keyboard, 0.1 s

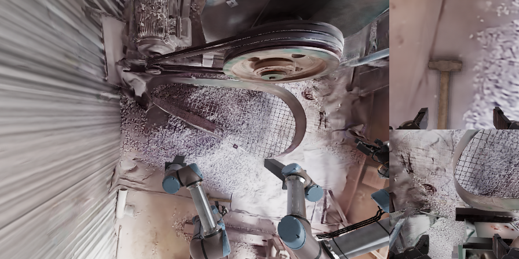R 806 807 -124, 3 89 46, -100 1 4, 87. L 170 1526 -886, 0 100 0, 4 0 100, 88. Camera 1734, -2 100 -9, 100 2 0

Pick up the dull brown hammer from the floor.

L> d3 f22 s4 e1 x11
